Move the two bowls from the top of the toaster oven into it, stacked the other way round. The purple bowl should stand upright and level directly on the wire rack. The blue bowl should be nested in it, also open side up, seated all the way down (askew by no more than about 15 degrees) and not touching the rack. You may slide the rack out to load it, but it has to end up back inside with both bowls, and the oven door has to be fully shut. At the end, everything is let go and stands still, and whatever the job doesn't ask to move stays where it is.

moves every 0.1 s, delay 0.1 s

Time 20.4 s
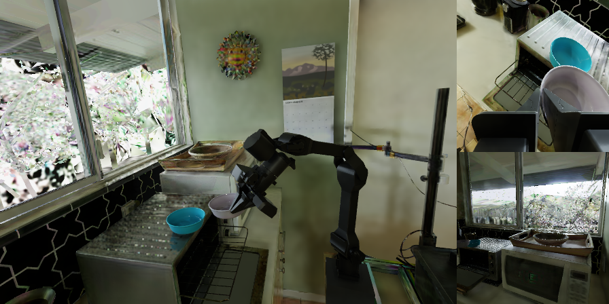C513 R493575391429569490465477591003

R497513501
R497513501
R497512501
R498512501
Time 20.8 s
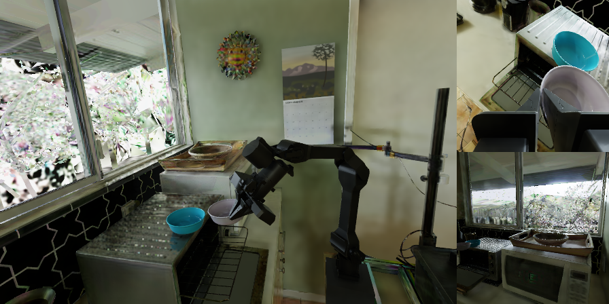C513 R492579391429569490465477591003

R497512500
R497513501
R497512500
R498512501
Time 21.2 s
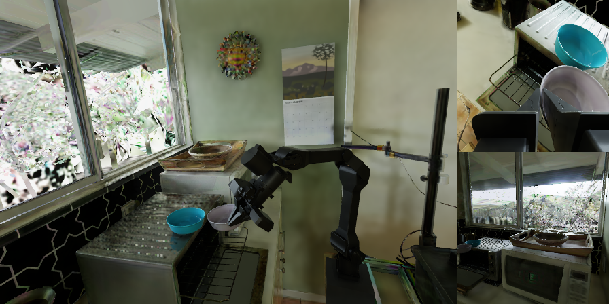C513 R491584392429569490465477591003

R497512501
R497513501
R497513500
R498513500
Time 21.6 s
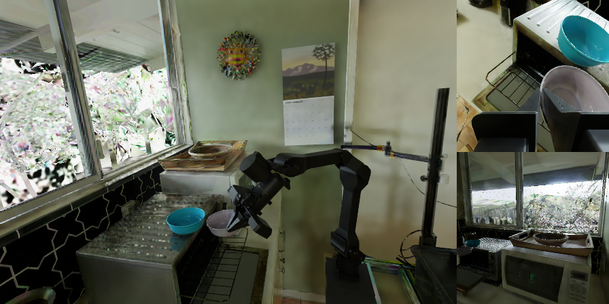C513 R490590392429569490466477591003

R498513500
R497513501
R497513501
R498512500
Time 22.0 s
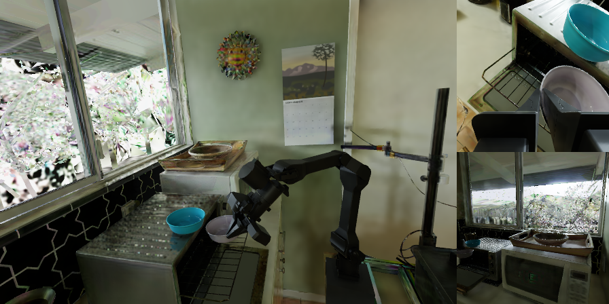C513 R489595393428569490466477591003

R497513501
R497513501
R497513501
R499508500
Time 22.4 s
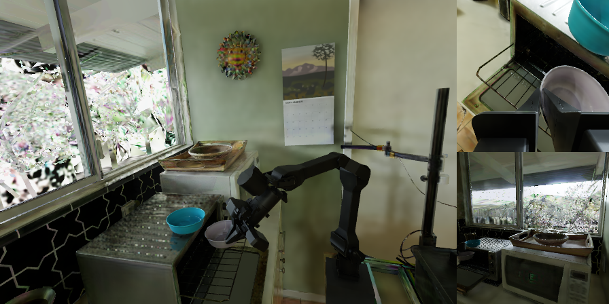C513 R488599393428569490466477591003

R499508500
R498508500
R498508500
R498508500
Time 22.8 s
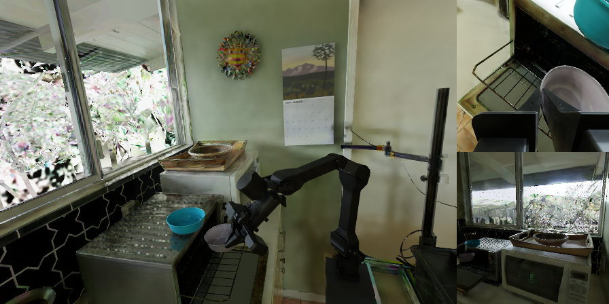C513 R487602393428569490465477591003

R498507500
R498507501
R499506501
R499506501
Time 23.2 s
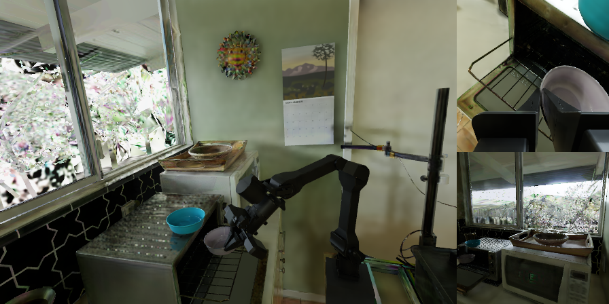C513 R486605393428569490465477591003

R499505500
R499505500
R499505500
R499505500
